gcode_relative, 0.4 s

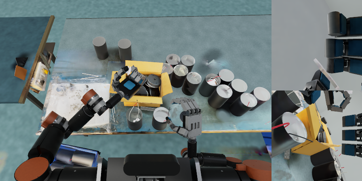R 363 -149 276, 54 58 -61, -83 48 -28, 66, tips -100 -54 142, -116 -136 144, -89 -153 141, -62 -169 138. L 587 78 406, 29 -26 92, 34 -87 -35, 0, tips -97 76 128, -81 86 112, -49 88 91, -24 103 80. Camera -18 33 1232, 48 2 -88, 0 -100 -2

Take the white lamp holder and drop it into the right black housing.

T1 G91 G1 X16.8 Y23.1 Z62.5 A-13.4 B-18.8 C-3.2 S65.3
T2 G91 G1 X-51.5 Y-58.1 Z11.4 A25.2 B-21.3 C-4.4 S0.0
